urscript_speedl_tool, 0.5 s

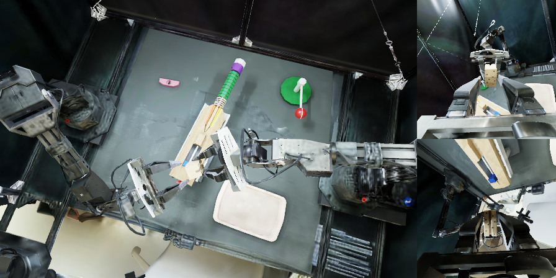R -23 682 109, -75 66 -1, 36 40 -84, 28. L -66 665 87, 92 -25 29, 37 40 -84, 42. Camera 936, 0 97 25, 100 0 0

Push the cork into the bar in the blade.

speedl(in_tool([0.000, 0.000, 0.000, 0.00, 0.00, -0.01]), a=5) # right
rq_move(255) # right
speedl(in_tool([-0.002, -0.001, 0.021, 0.00, 0.01, 0.00]), a=5) # left
rq_move(80) # left
